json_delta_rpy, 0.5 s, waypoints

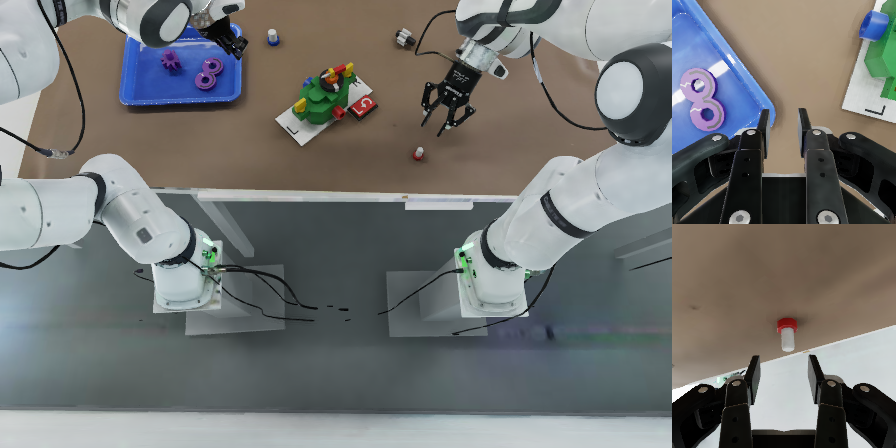R 283 -237 77, -56 40 -73, -61 -79 4, 45. L 409 253 192, 21 -13 -97, -53 -85 0, 25. Camera -281 14 1001, 31 -1 -95, 1 -100 1

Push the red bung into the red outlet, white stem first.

{"right": {"position": {"x": -14.0, "y": 1.9, "z": -12.0}, "rotation": {"roll": 2.2, "pitch": 0.0, "yaw": 0.1}, "grip": 0.52}, "left": {"position": {"x": 0.4, "y": -0.1, "z": -0.3}, "rotation": {"roll": 0.4, "pitch": 0.0, "yaw": 0.1}, "grip": 0.28}}
